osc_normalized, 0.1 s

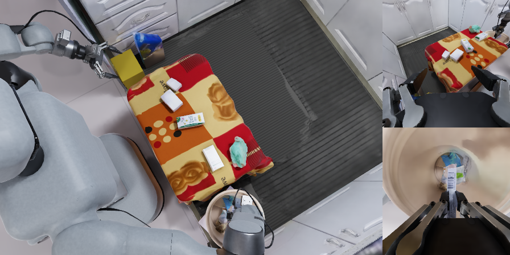R 356 -449 436, -10 -13 -99, 79 -62 0, 15. L 252 330 728, 65 -43 -62, -55 -83 0, 100. Camera 269 -211 1700, 10 18 -98, 87 -50 0

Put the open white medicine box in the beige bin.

[-0.022, 0.012, -0.087, 0.030, -0.032, 0.004, 0.72, 0.000, 0.000, 0.000, 0.000, 0.000, 0.000, -1.00]
